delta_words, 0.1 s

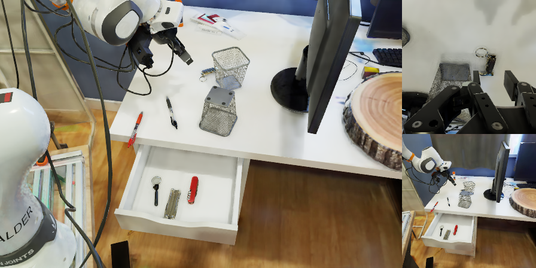R -46 633 838, 44 87 23, -47 0 89, 36. Camera 745, 0 77 64, 100 0 0

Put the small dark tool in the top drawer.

R right 30 down 49 away 41 tipaway 1 cw 3 tipright 2 open 1
